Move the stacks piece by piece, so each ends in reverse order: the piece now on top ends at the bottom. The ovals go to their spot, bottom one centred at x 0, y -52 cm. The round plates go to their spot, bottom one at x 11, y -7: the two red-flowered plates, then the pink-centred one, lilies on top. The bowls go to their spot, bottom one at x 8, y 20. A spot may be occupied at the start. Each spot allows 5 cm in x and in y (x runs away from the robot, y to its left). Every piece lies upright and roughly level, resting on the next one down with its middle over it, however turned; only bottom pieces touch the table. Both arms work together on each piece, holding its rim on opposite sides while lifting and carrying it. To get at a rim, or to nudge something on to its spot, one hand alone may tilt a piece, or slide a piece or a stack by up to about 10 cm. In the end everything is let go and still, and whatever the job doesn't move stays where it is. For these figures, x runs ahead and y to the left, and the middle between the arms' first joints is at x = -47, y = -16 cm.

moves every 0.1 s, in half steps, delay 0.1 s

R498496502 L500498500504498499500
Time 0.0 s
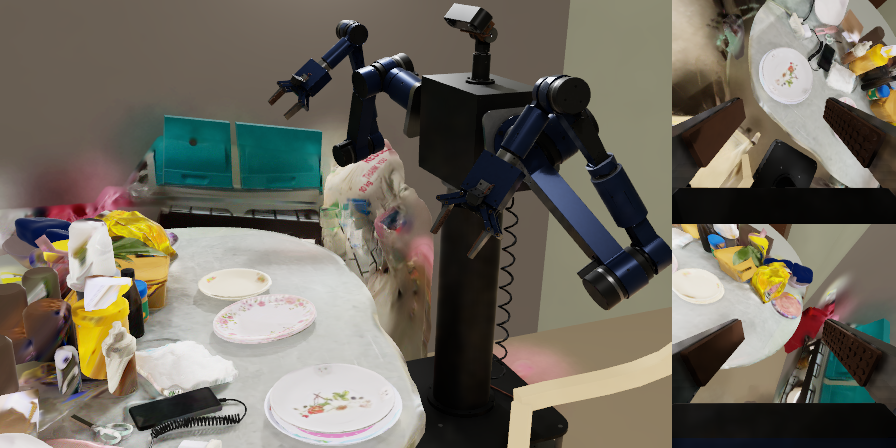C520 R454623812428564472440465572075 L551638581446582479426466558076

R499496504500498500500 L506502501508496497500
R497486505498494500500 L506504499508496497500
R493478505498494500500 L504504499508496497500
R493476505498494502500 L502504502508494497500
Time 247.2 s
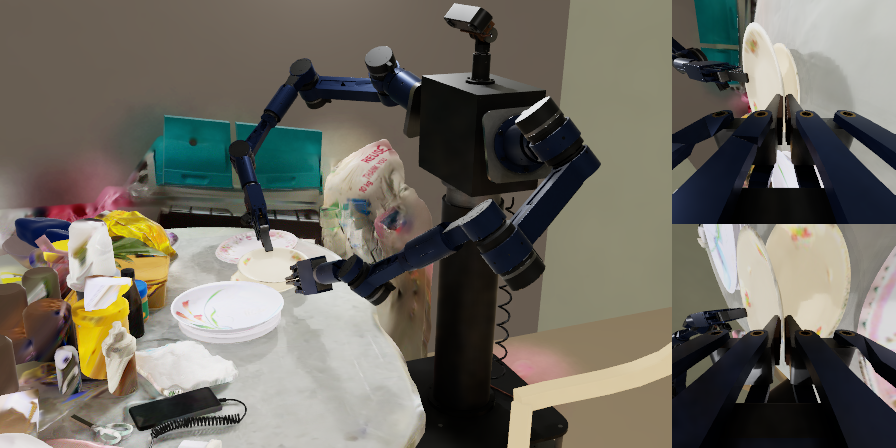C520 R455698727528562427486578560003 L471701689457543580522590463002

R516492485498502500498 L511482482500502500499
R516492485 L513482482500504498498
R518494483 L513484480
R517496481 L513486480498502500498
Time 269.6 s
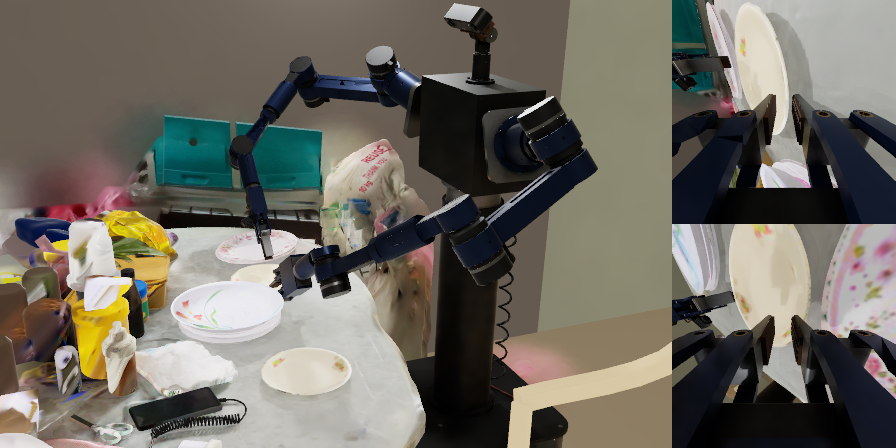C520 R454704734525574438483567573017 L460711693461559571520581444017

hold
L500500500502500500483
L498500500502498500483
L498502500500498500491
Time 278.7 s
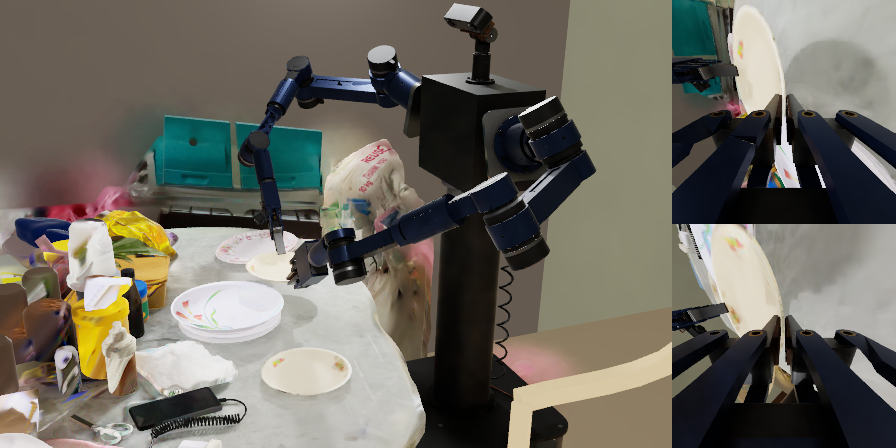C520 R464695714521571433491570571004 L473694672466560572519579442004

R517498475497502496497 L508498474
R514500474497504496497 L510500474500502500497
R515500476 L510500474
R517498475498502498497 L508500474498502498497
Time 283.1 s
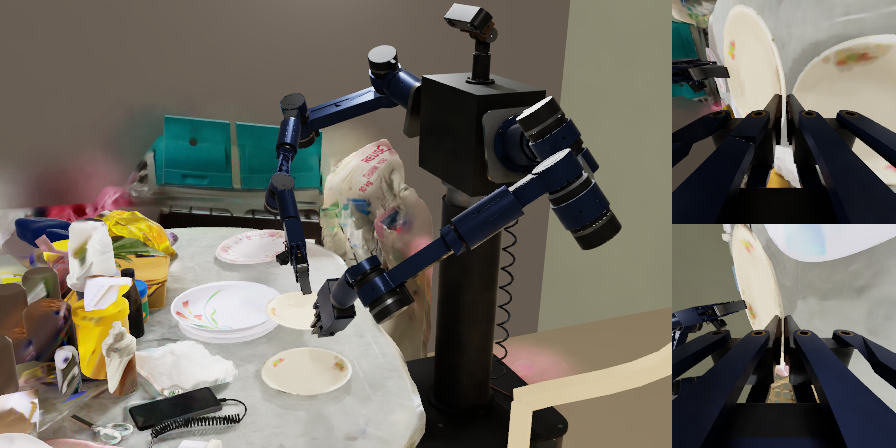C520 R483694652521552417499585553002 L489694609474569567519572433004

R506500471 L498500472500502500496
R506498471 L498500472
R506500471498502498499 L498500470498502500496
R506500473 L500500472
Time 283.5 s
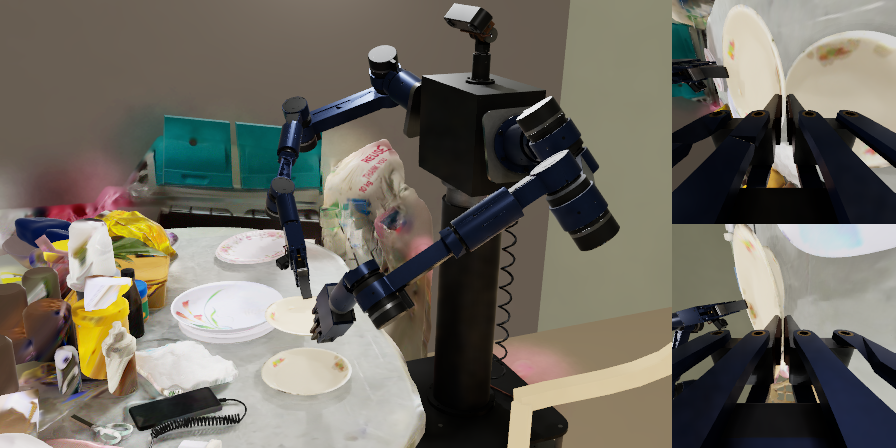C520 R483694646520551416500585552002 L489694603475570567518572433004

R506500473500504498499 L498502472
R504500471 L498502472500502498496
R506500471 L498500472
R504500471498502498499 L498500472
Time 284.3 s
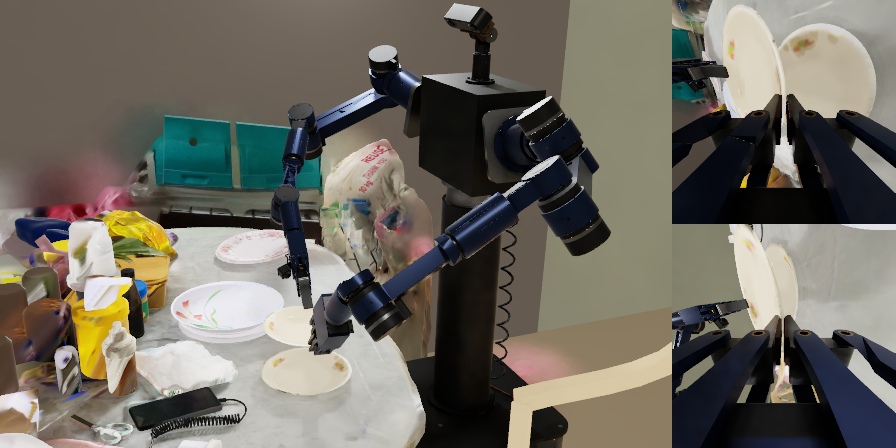C520 R484695635518549415502586551002 L488694592477570568516571431004

R506504473500502498499 L498506472
R504508473500504498499 L496508474500502500496
R504510473 L496512474
R506510475502504498499 L496514474500502500496
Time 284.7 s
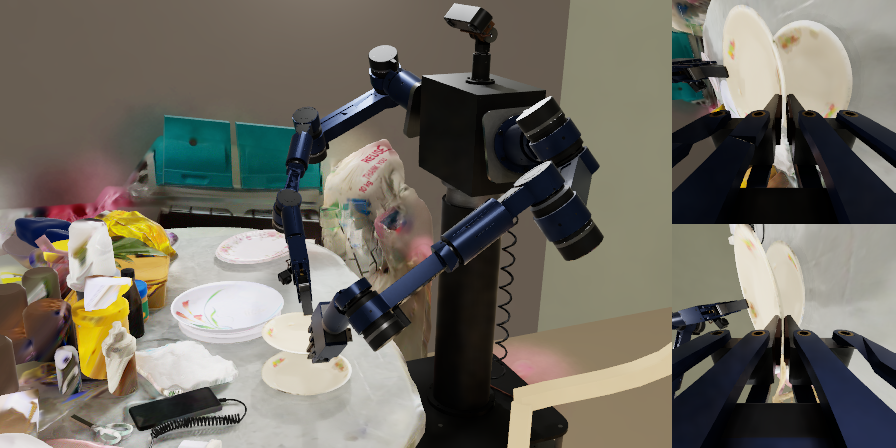C520 R484697628516549414503586550002 L487696585478570568514571431004

R504514475 L496514476
R507516477 L497516478500502500496
R507516477500502498499 L499518478
R505518479 L497520480500502500496
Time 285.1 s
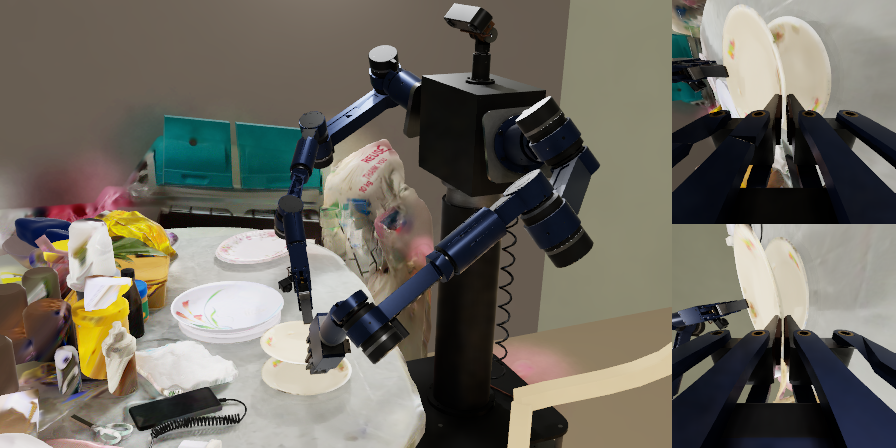C520 R484699624515550414504586551002 L487698581479570568513571431004

R507520479500504498499 L497520480
R507518481 L497520480500502498496
R506510489 L499514490
R505512493 L497514496
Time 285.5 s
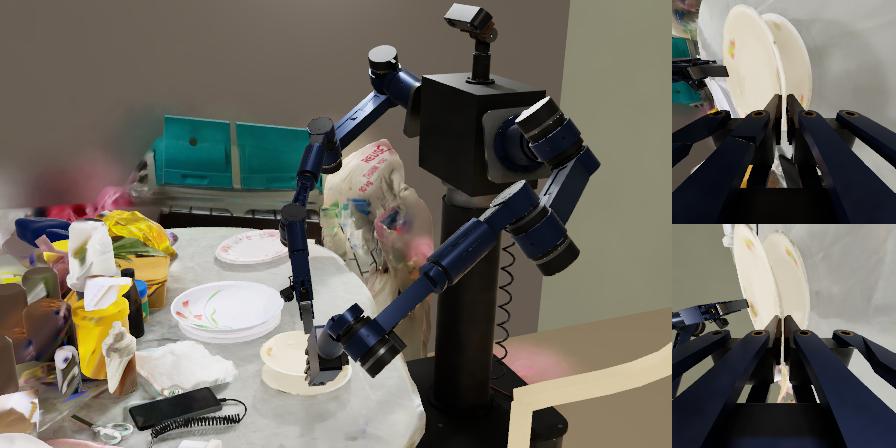C520 R485703620513549414505586550002 L486702577481570569512571431004

R501518496 L499518496
R506518497 L499518496
R504514497 L499516496
R502510498 L500510498
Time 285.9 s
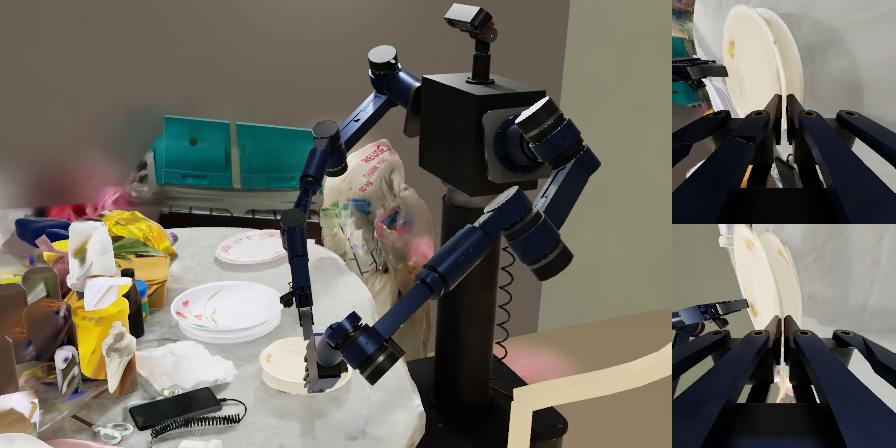C520 R484706620513550414505586550002 L486706576481570569513571431004

R502508498 L500508500
R502502498500502498514 L500504500500500500514
R502498500500502498512 L500500500500500500509
R502496500502500498510 L500496500500500500508
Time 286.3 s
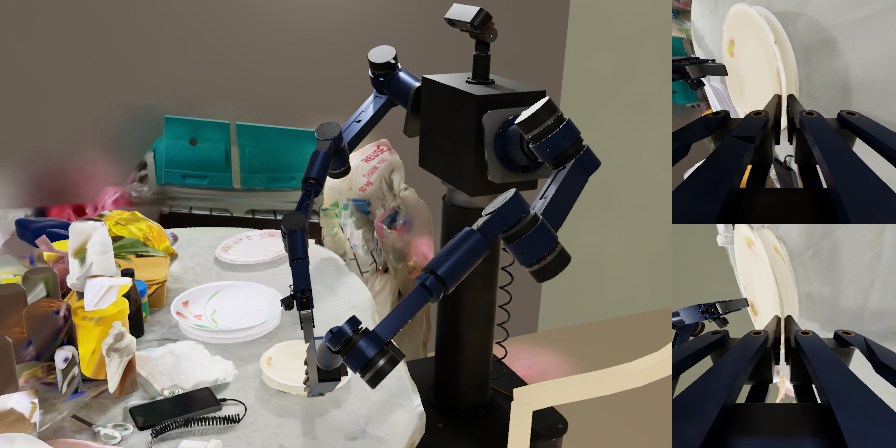C520 R486707619514549414505586550007 L486707576481570569513571431009

L500496500
R498496502 L501496496
R499496506 L501494496
R497494509 L501494494
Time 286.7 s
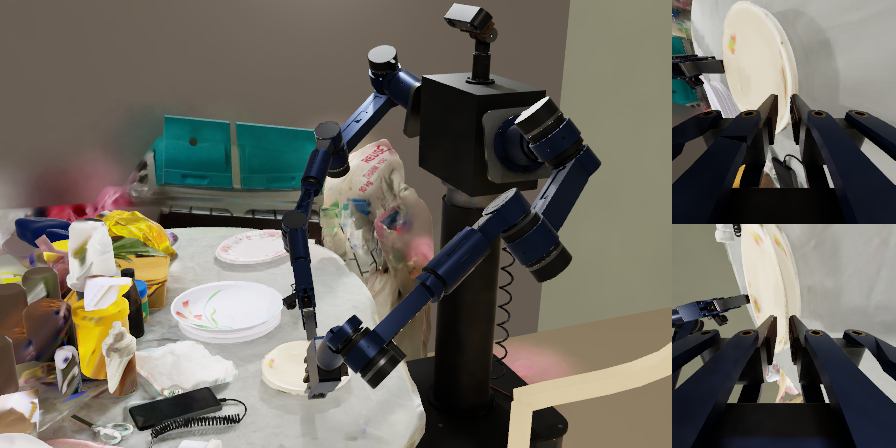C520 R486706619514550414505586551012 L486707575481570568513571431013

R495494509 L503494493
R497496509 L503494493
R497498507 L501496496
R498492510 L501490492
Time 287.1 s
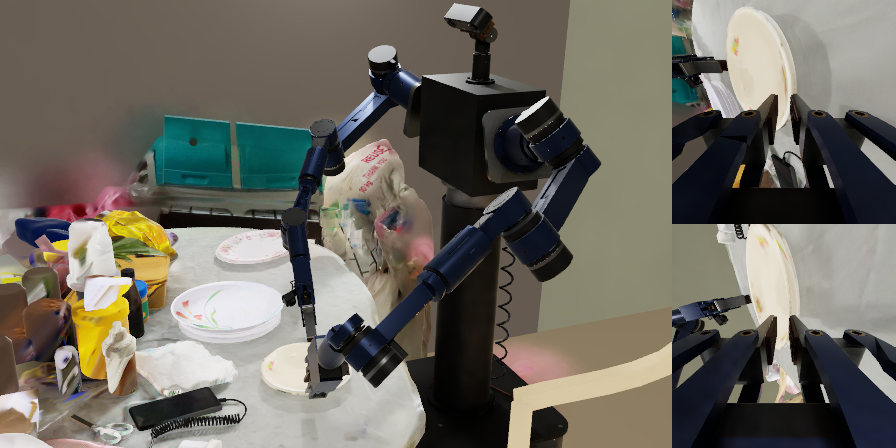C520 R486705621514550414505586551012 L487705574481570568513571431013

R497486519 L504482485
R493486521 L504480483
R492492511 L503490491
R496498503 L500498498
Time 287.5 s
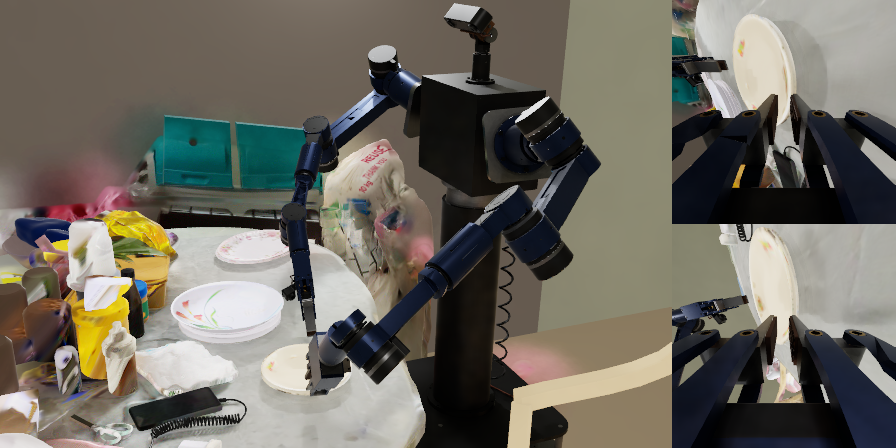C520 R486703624514550414505586551012 L487702572481570568513571431013

hold
hold
hold
hold
R503492510498498500527 L505492491500500500526
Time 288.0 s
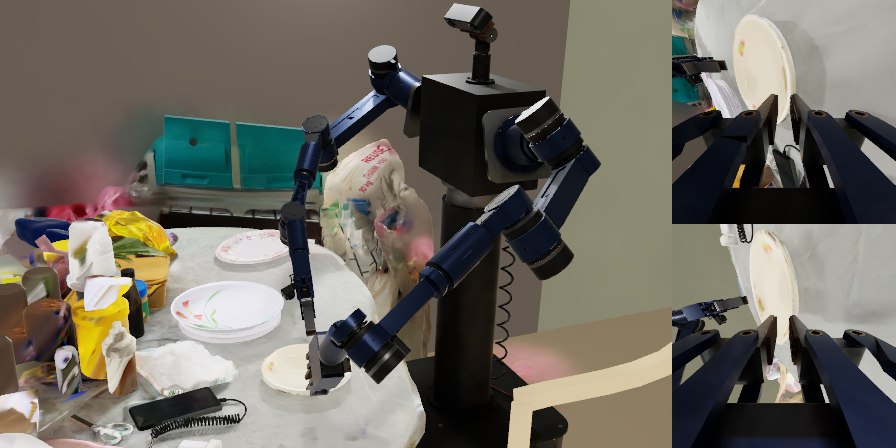C520 R485703624514550414505586551012 L487702571481571568513571431013

R509486519496494503527 L508486485500498500526
R505490518496496503518 L506488487500496498518
R502488516498496502533 L508488487500496498533
R507486519498494502530 L510486484500498498531
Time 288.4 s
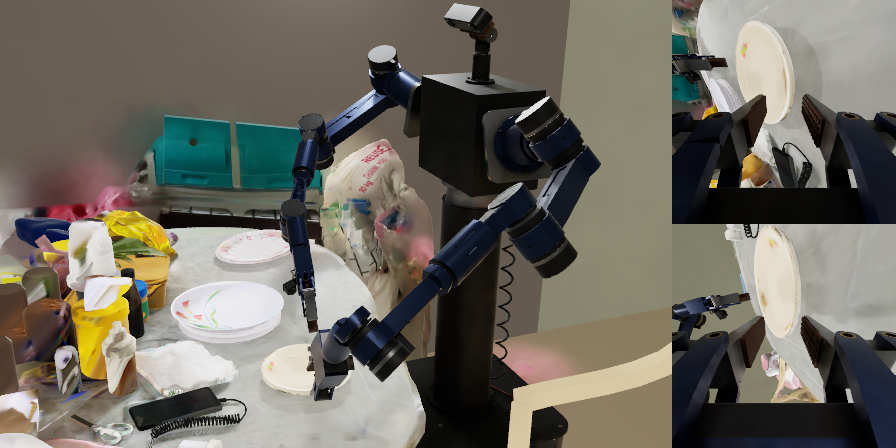C520 R487701627516548414502587549043 L489700569480571568515571431042

R507484521497494505521 L511484480502498498521
R508484523496494503512 L509484482502496498512
R506484523496494503508 L508486483500496498508
R507486521497494505506 L509484482500496498506
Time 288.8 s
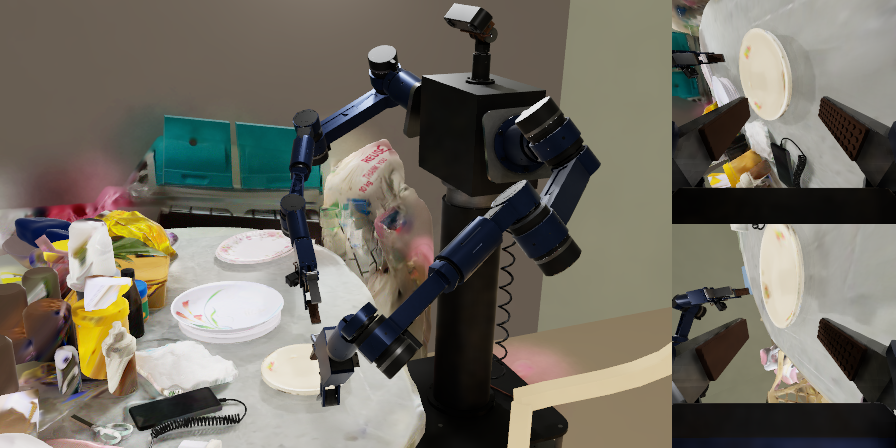C520 R489697632519546414497588547071 L491697565480571568517571432071

R509486521496494503500 L509484480
R507484521496494503500 L509484482500498500500
R505484521498496502500 L509486482502496498500
R507484521496494503500 L509484482
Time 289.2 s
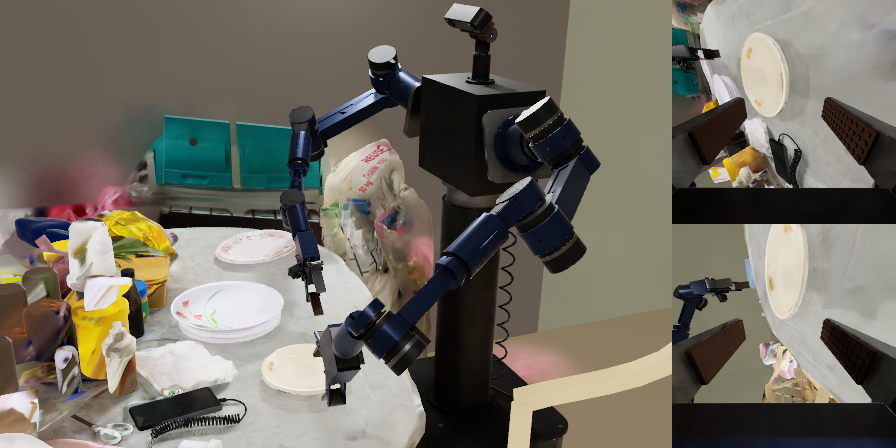C520 R491694636522545413493589544074 L493693561479571567520571432074

R507484521497494505500 L509484482500496498500
R507486521496494503500 L509484482
R504492514 L506490487
R499498504 L501498496
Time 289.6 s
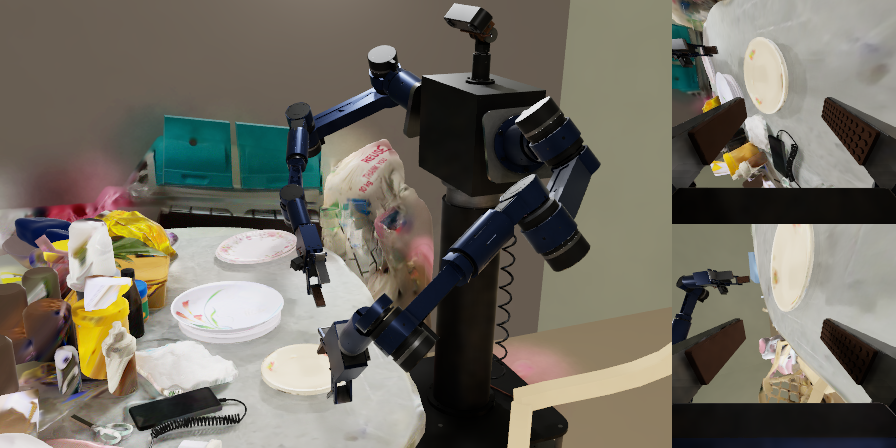C520 R493691640525543413488590541074 L495690558478571567522571433074

hold
hold
hold
hold
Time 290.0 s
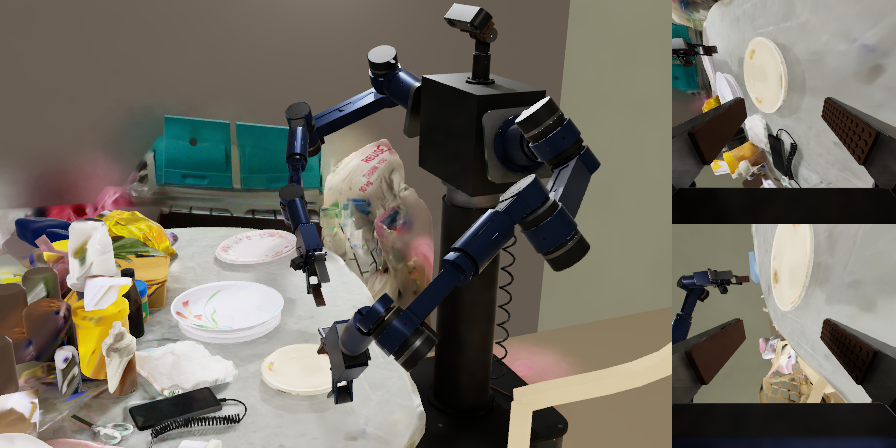C520 R493691640525543413488590541074 L495690558478571567522571433074

hold
hold
hold
hold
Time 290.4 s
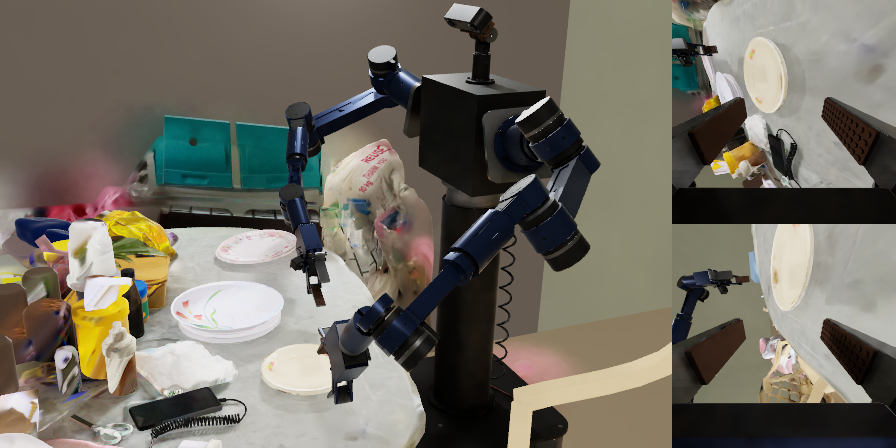C520 R493691640525543413488590541074 L495690558478571567522571433074

hold
hold
hold
hold
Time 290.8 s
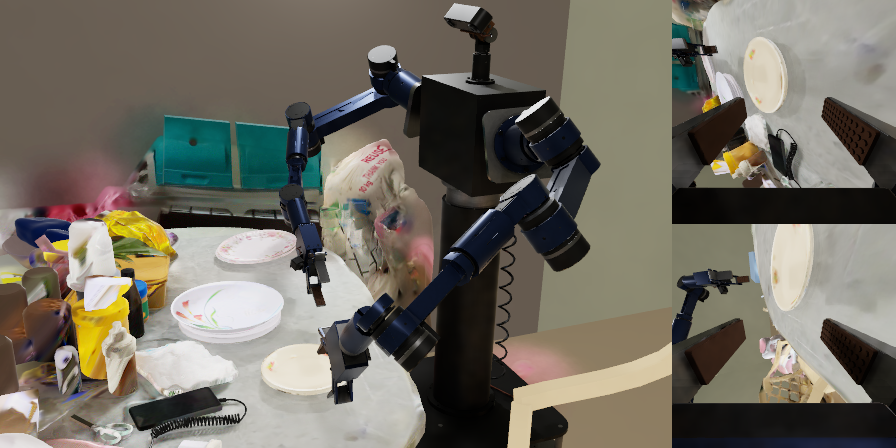C520 R493691640525543413488590541074 L495690558478571567522571433074

done
